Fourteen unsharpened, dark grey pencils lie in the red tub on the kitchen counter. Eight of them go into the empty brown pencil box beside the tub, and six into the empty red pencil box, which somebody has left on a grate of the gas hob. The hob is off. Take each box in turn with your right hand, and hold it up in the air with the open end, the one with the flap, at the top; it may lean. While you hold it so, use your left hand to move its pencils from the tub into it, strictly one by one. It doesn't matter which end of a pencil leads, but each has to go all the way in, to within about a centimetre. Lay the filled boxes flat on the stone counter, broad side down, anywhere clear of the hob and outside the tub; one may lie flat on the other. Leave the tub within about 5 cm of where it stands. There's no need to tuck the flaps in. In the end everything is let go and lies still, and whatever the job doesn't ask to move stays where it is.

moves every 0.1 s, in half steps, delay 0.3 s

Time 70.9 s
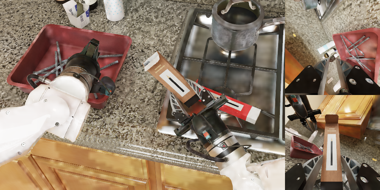C553 R510674388448474581578447533046e590628306 L455663406502547588454579459016e389629295

L460538538483488485500
L460536540483488485500
L460540542481488481500
L460534540485488485500
L460536540485488485500
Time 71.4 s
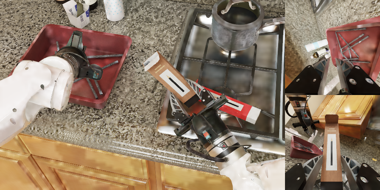C553 R510674388448474581578447533046e590628306 L446671415501558581468577445016e391632297

L464544542481488481500
L462540538483488485500
L460540538483488485500
L468544538483488483500
L464540534485488487500
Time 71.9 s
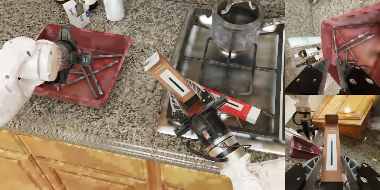C553 R510674388448474581578447533046e590628306 L439681424505570571485571431016e396634303

L471536525490492490500
L479528521492494490500
L485526515492494492500
L487518513494494494500
L490516510496496496500
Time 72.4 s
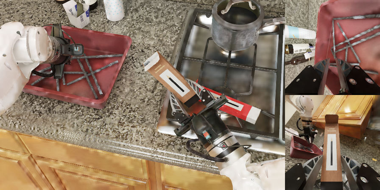C553 R510674388448474581578447533046e590628306 L432691433509578562499562422016e404636310

L492512506
L496512504
L498512506498500498500
L500514508
L494514506498498498500
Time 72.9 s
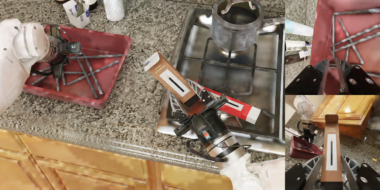C553 R510674388448474581578447533046e590628306 L429695436509580559504559419016e409637314

L496508504
hold
hold
hold
hold
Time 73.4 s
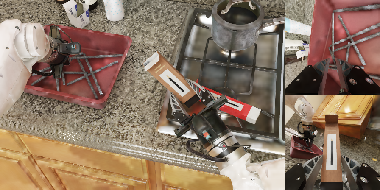C553 R510674388448474581578447533046e590628306 L429698437510581558505558418016e411638315

L502508504502504494500
L504516508506508490500
L501526512506508490500
L499530514504506490500
L501528518502502494500
L499526516
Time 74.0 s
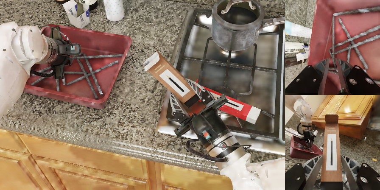C553 R510674388448474581578447533046e590628306 L430700438516579559504560420016e412639315

L499516512
L494512508
L496508506
L496506502
L496502500500500500492
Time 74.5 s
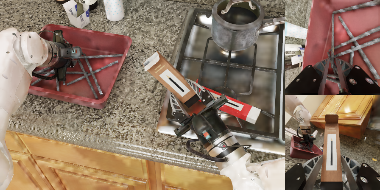C553 R510674388448474581578447533046e590628306 L431705442521578560504560420016e417642318

L496502500500500500492
L496502500500500502489
L500500500500500502491
L500500500500500500494
L498500500500500500495
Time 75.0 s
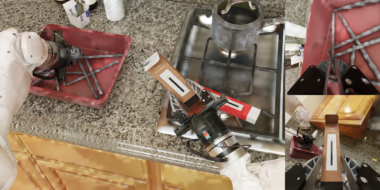C553 R510674388448474581578447533046e590628306 L431706442520577560505560420009e418642319

L498500500500500500495
L500484500
L502468498
L502436496502502504494
L504418494504504508494
